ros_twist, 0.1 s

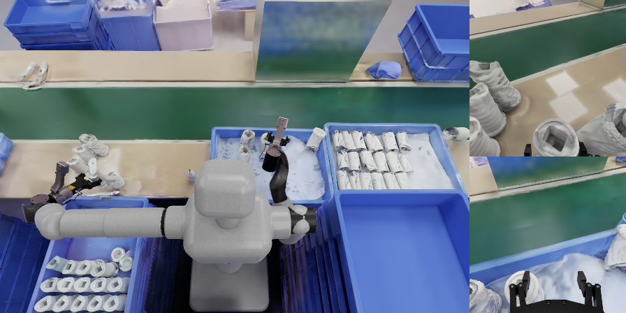R 466 -247 184, 80 -29 -53, -34 -94 1, 69. L 298 644 95, 74 -36 -58, -43 -90 1, 70. Camera -199 -11 1237, 47 -2 -88, -2 -100 1

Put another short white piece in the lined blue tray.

right_twist: {linear: {x: 0.000, y: 0.000, z: 0.000}, angular: {x: 0.00, y: 0.00, z: 0.00}}
right_gripper: {position: 0.071}
left_twist: {linear: {x: -0.001, y: -0.001, z: 0.004}, angular: {x: 0.00, y: 0.00, z: 0.03}}
left_gripper: {position: 0.029}
